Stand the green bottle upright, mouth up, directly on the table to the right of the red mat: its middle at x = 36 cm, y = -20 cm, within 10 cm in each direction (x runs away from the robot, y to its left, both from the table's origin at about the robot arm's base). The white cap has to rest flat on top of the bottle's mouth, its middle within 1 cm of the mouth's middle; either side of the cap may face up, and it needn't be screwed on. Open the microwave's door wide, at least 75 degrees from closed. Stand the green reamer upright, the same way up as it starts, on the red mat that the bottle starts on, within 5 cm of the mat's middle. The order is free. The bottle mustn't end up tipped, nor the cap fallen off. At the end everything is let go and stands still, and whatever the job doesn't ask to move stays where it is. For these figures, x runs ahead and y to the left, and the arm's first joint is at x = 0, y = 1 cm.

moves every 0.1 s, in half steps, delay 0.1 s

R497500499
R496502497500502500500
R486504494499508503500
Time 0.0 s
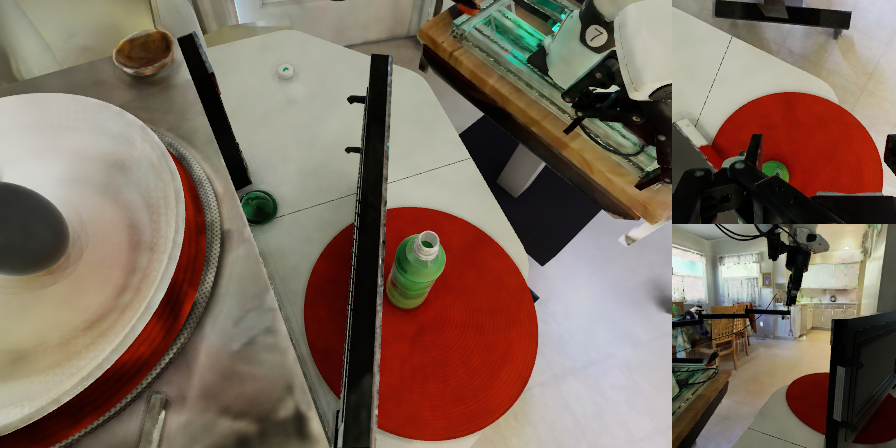C564 R576603318505598520571510431083e627494404

R475506491496516505500
R451512481493528508495
R430516476490538510495
R411522469489548513491
R396524463488556516495
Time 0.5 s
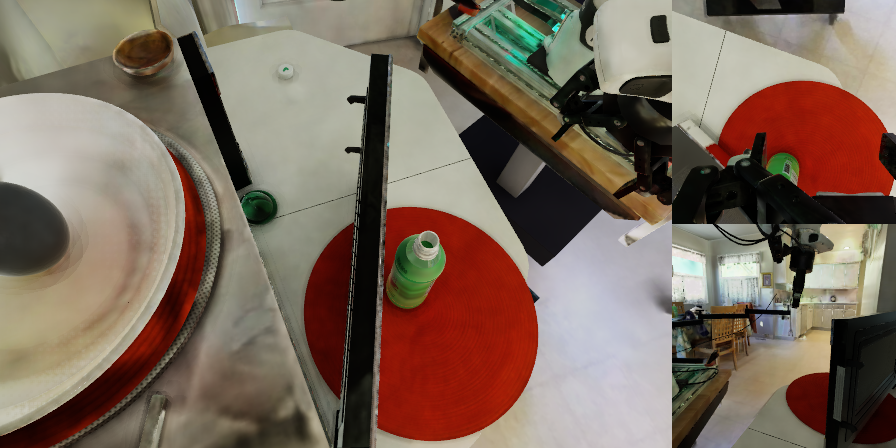C564 R571605316504599515561510421078e625494402

R386526457489560517492
R383526451489564517500
R382526450486564517492
R382526450486564517495
R391524454488558516493
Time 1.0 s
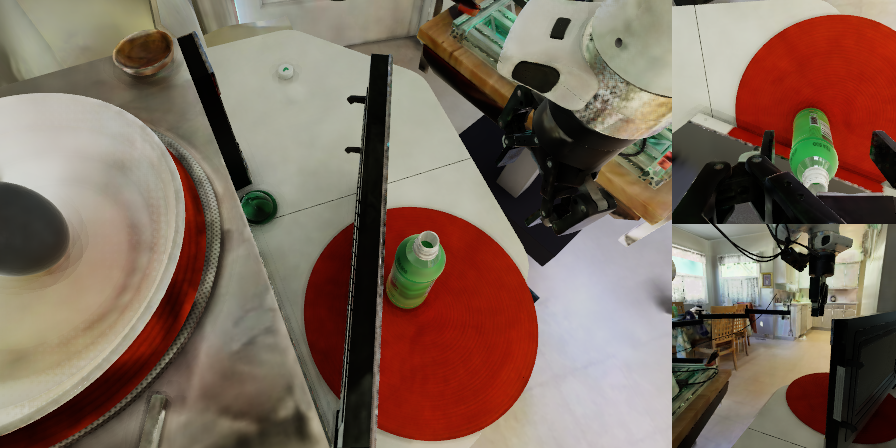C564 R553610310498600506526506404066e617495396

R399522456490554515500
R417516463492544511500
R431512469494534510500
R448506476495524507500
R461502482497516506500
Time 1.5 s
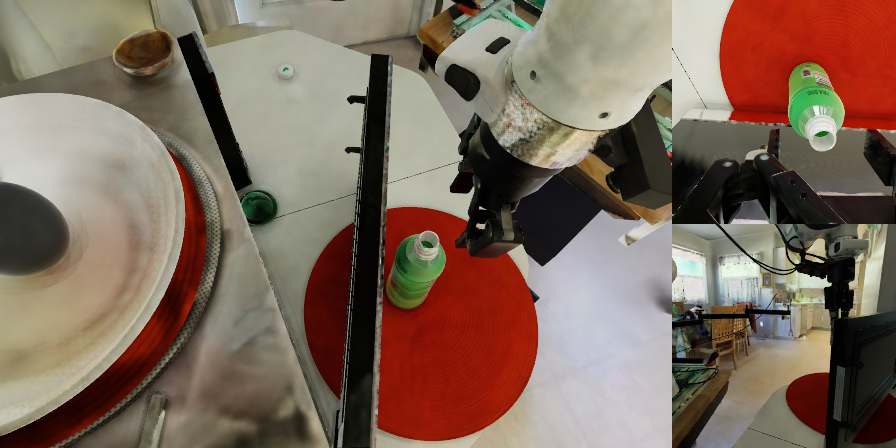C564 R539615305492600502496501400060e609497390

R473498487498510505500
R477496492500506504500
R480494493
R483496493
R483496493
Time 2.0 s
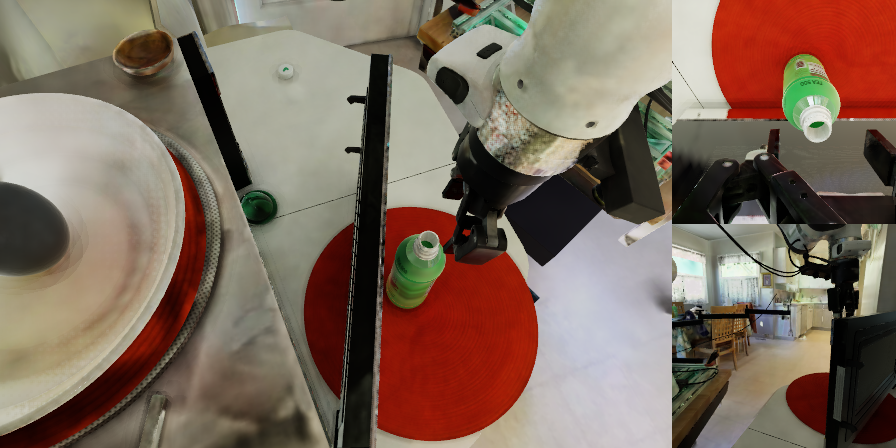C564 R536615303491600501491500400060e607498388

R484496495
R484496495
R484496495
R484496495
R484496495
R486498496
R489500497
R495500498
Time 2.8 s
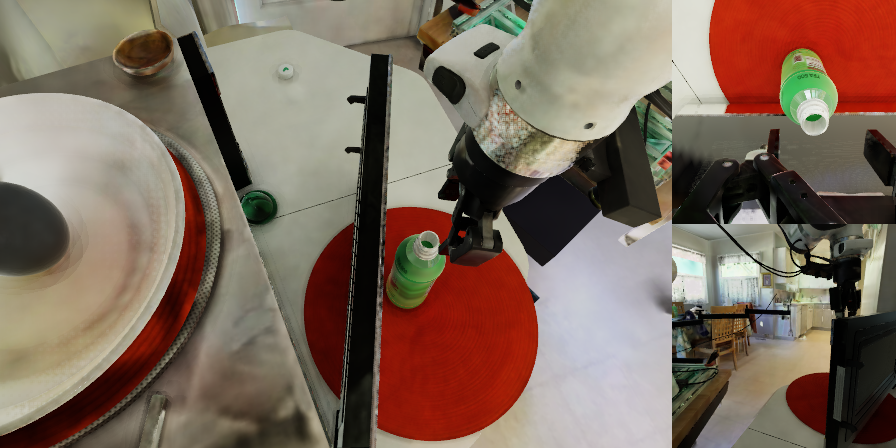C564 R535614303490599501491500400060e606498388

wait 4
R501502502
R501506502
R499522503
R496538502
R494558501498500501495
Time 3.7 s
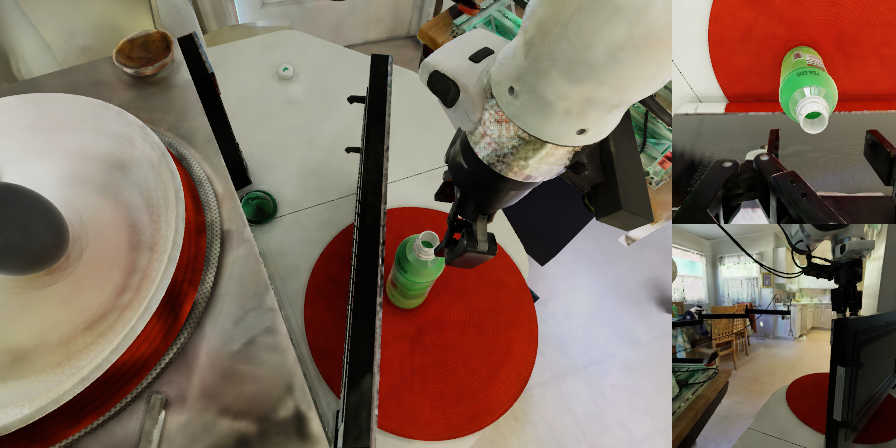C564 R534616303490599502491501400060e605498387

R492574502497500499495
R494574506497500499495
R497568506
R498548505
R500530504
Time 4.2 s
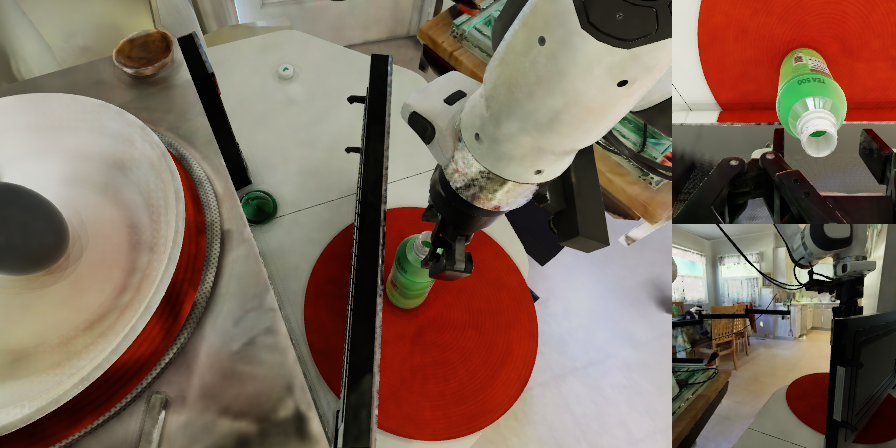C564 R532627302491600502491501400054e599501383

R502514504
R503504505
R503502505499500503460
R503500505499500503460
R503500505499500503460
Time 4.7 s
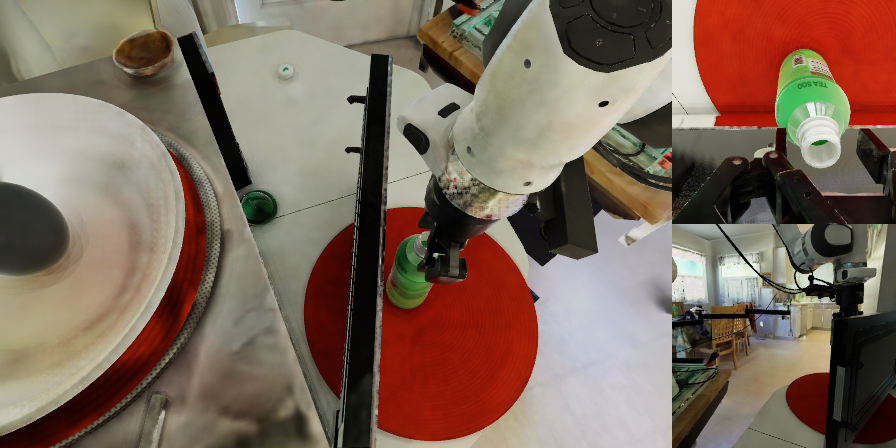C564 R532630302491600502491501400046e598502382

R505502504498500501460
R505502504498500501469
R505502504498500501473
R505502504498500501473
R505502504498500501473
R505502504
R505502504
R506502506
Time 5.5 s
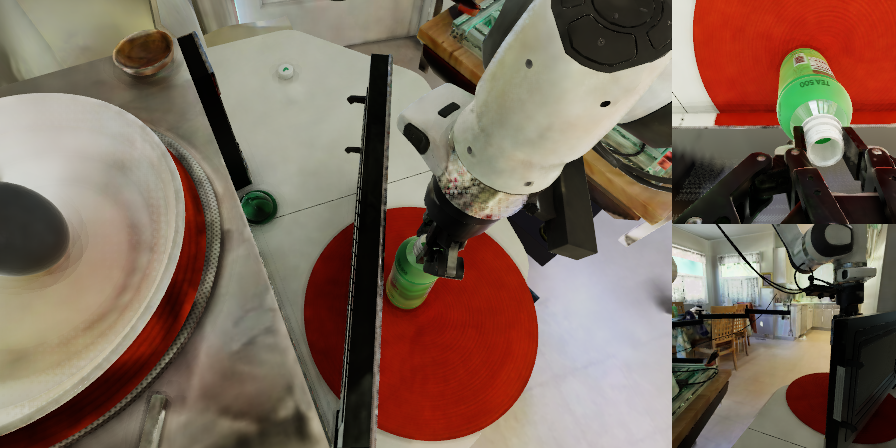C564 R532630302490600501490501400027e598502382

R506502506
R507498505
R507494505
R513480507
R516464509
R526452531
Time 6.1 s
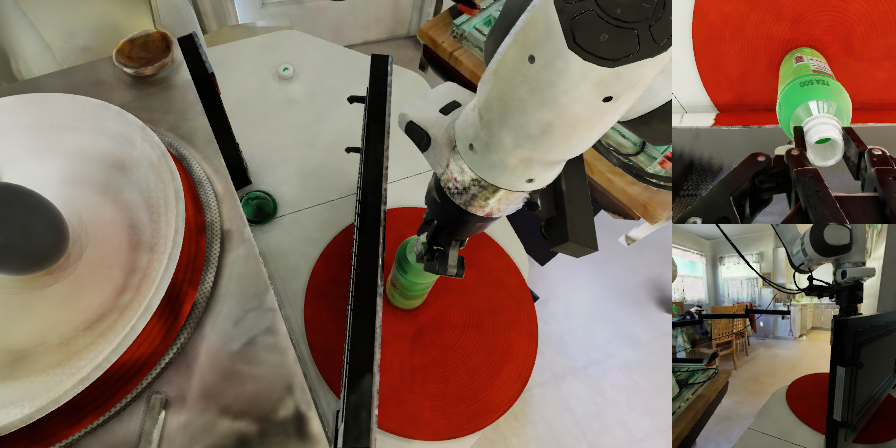C564 R532629302490599501490500400027e599501383

R535442552
R548452597
R554462634
R558474667
R560478679
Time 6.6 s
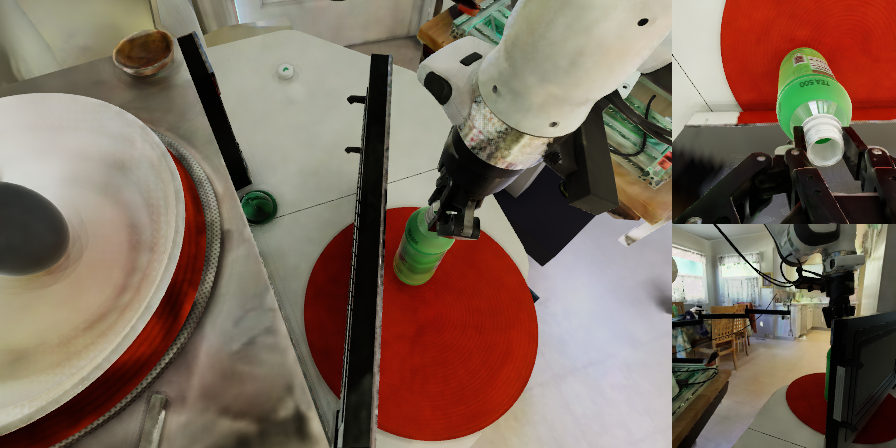C564 R537624317489599502489501401027e610497392

R557480683
R553482683
R540484680496496500490
R529484677494496501490
R509486665494496501490
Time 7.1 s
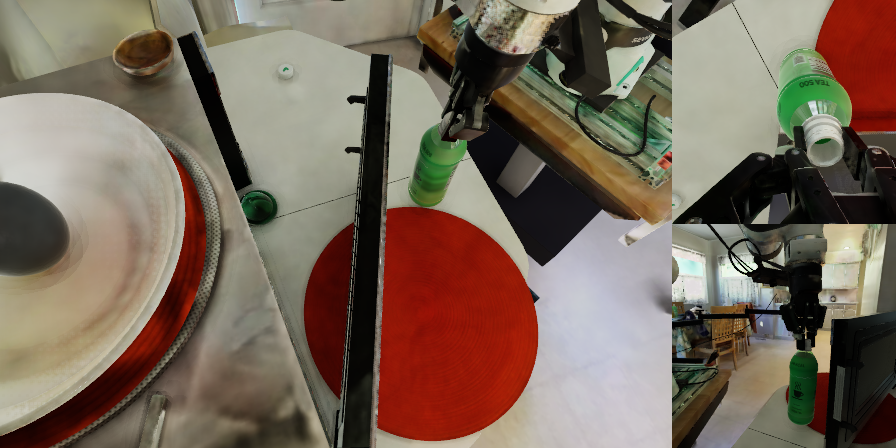C564 R542623347490599504489503401027e625494407

R492488654494496501490
R474492646495496503490
R461496643497496504490
R467512611499494503490
R476526581
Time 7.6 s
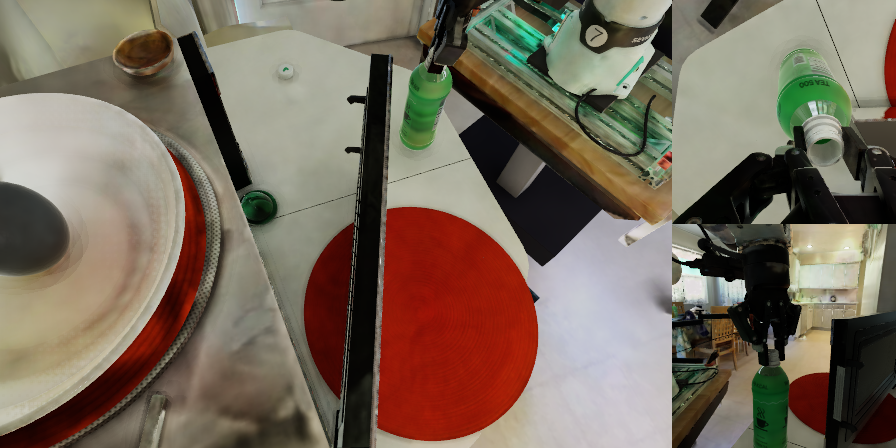C564 R539623376490600501488500401027e637496416

R488536545
R494544526
R496536514
R494528510
R491514509
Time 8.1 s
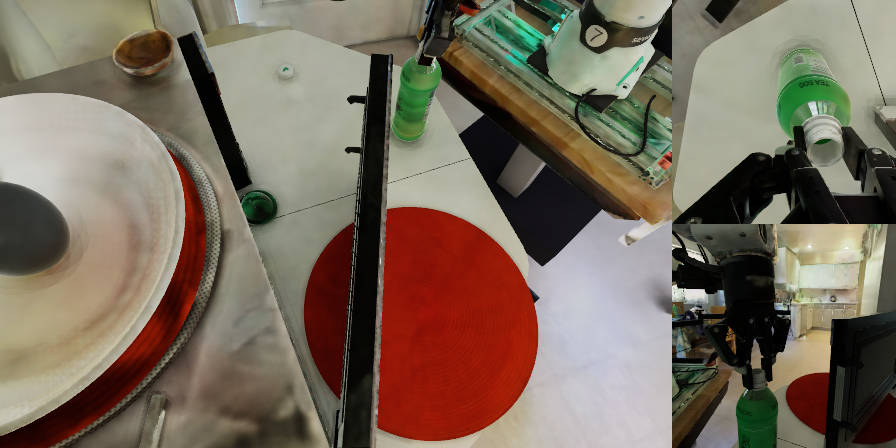C564 R538629383489599501489499401027e635496415

R491506509
R491502509
R491500509
R491498509
R492498511
R492498511
R492498511
R491498509
R491498509
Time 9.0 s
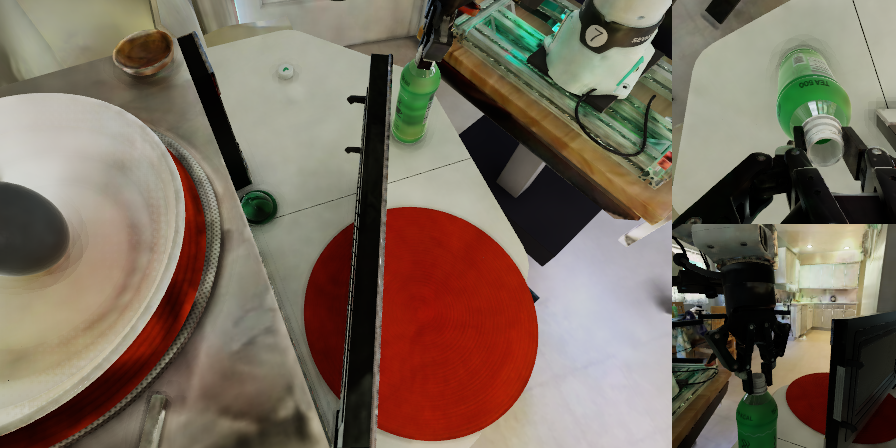C564 R538631383490599501489500401027e633495415

R493498508
R492498506
R492498506
R492498506
R492498506
R492498506
R493498504
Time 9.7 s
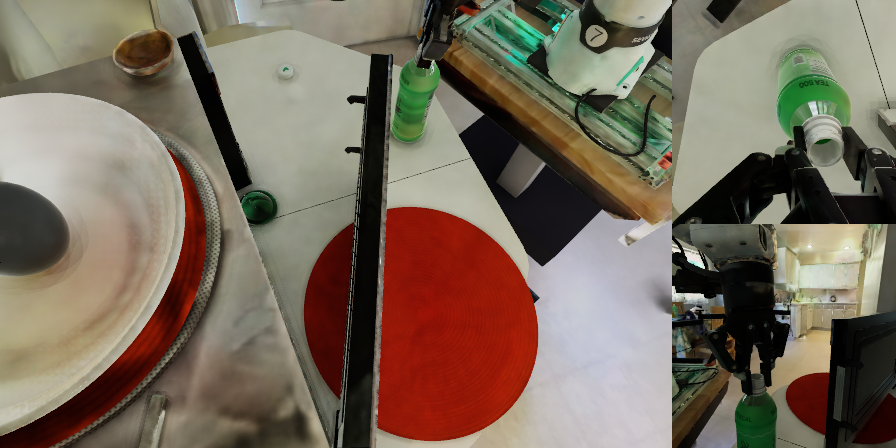C564 R538631384490599501490500400027e633495415

R495498503
R496498500
R496498500
R496498500
R496498500
R496500500
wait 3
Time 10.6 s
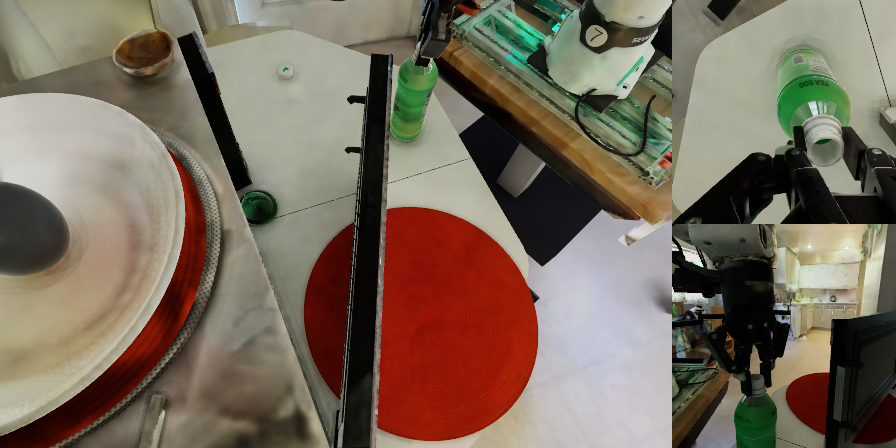C564 R537630385489599501491500400027e633495414

hold
hold
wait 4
R502498499500500500527
R502498499500500500527
R502498499500500500527
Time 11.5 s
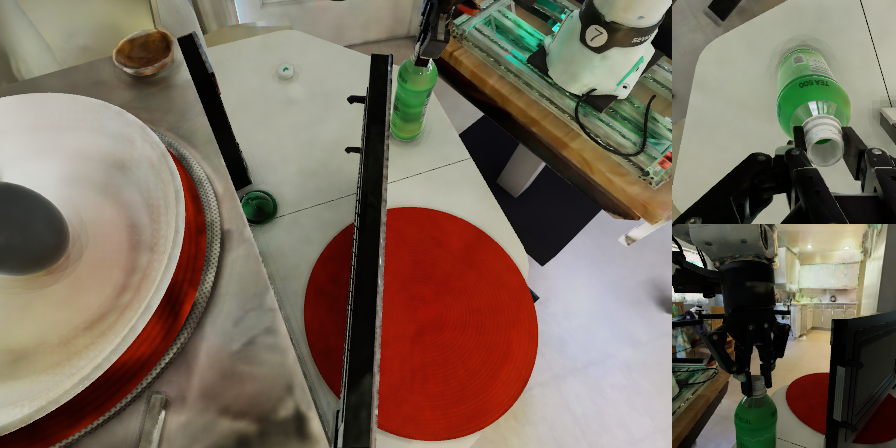C564 R537631385490599501491500400031e632495414

R502500499500500500519
R502500499500500500510
hold
hold
hold
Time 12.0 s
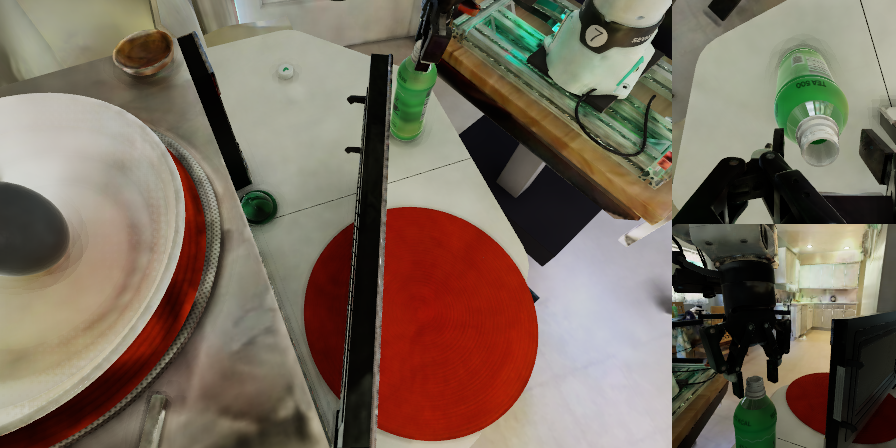C564 R537630385490599501491500400054e633495414

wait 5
R502496499
R502492499
R502474499
R502456499
R502422499
R503396496
R477392487498500496488
R454400477498500496488
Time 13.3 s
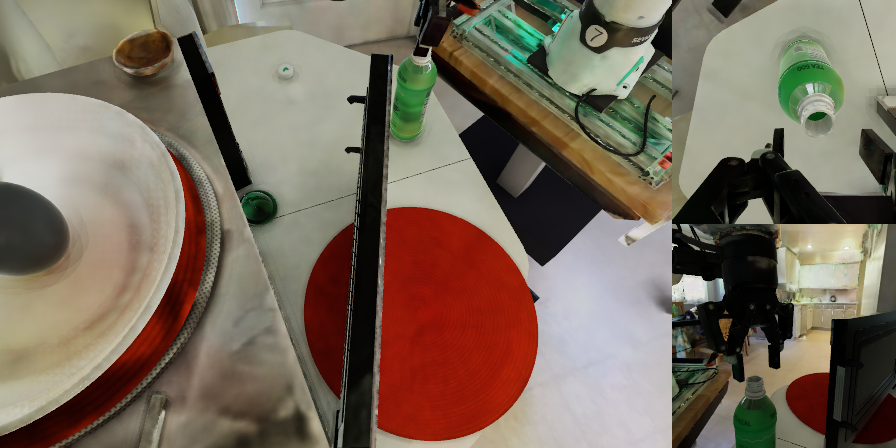C564 R535621385489599502491501400053e637496416

R412432463496500493470
R378464450495500487480
R361490427497500481460
R352508409498500479469
R374518379499500478478
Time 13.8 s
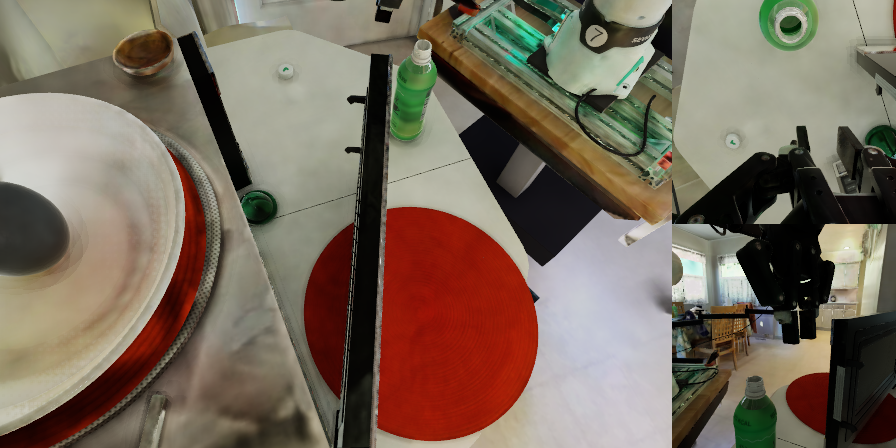C564 R517608380488599500491499400018e629495413

R400520356500500479487
R442516333499500480500
R473508319499502482500
R511502342499506485500
R534498373498508488500
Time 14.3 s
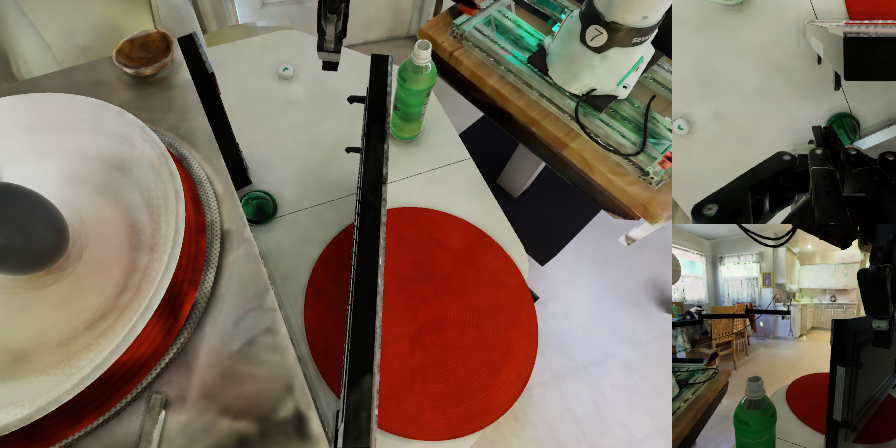C564 R502611353496600501493501400000e606496400

R566496415497512490500
R588494444497516490500
R619492459496518493500
R649490468496518493500
R672488469495520496500
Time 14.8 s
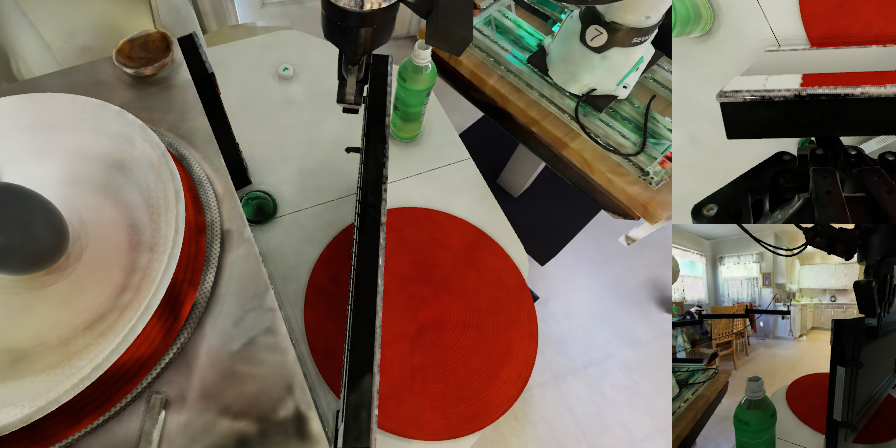C564 R511612342498600502487501401000e606496397

R686488470495520496500
R693488462495524496500
R691490459495528498500
R686492450495530498500
R681492444496532497500
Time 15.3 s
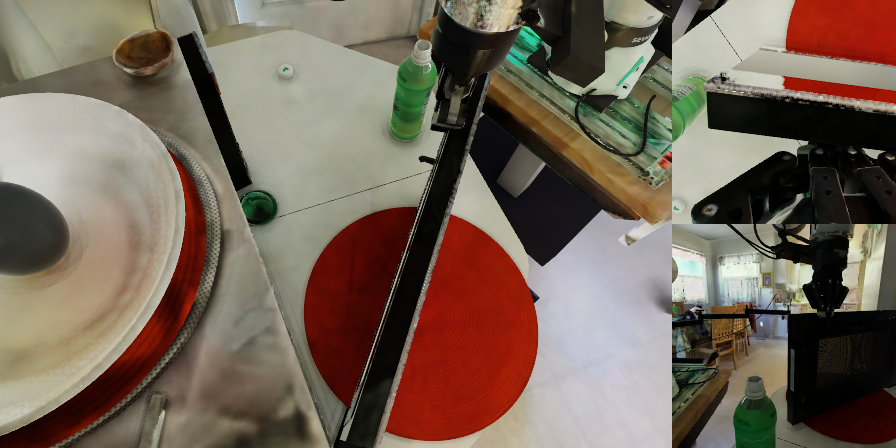C564 R539611334499600502476501403000e620494404

R673494432496532497500
R665494427496532497500
R658496418498532496500
R650496412498532496500
R638498406499534494500
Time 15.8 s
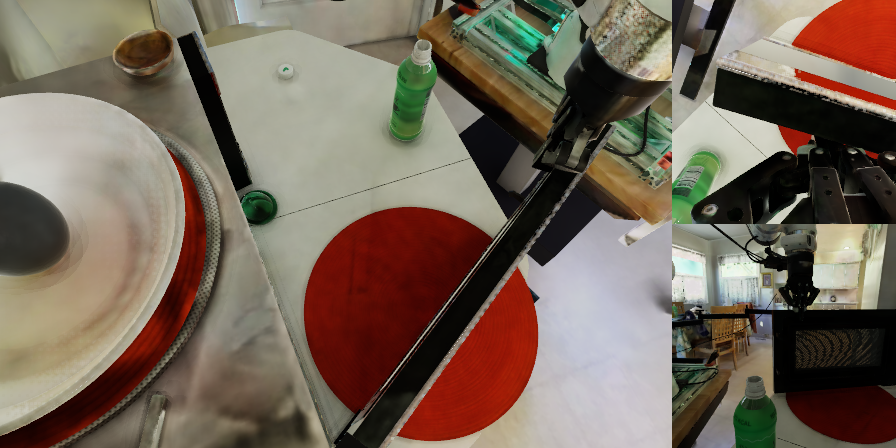C564 R569611318498600500459499409000e630495407

R627496398499534494500
R613496389499530494500
R605498382498528492500
R589502395500524491500
R574504410502520490500
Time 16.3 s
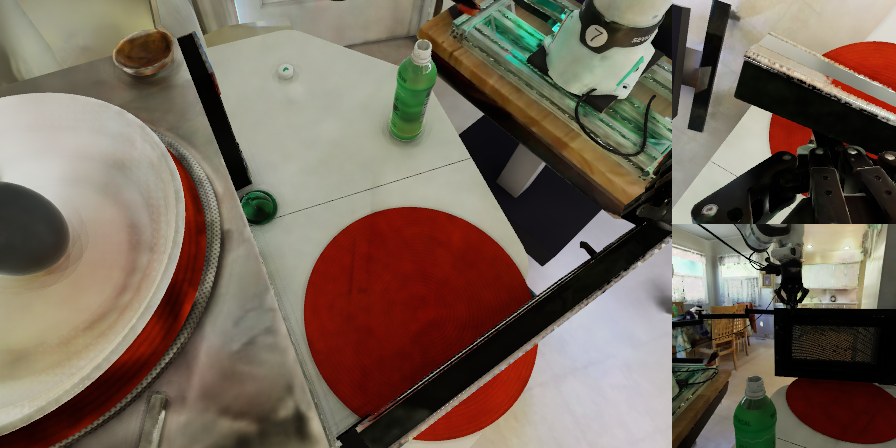C564 R587610302496600499446497416000e631495403

R552504436502514492500
R535504456503510494500
R523502476504508495500
R518500488503506496500
R517498493503504496500
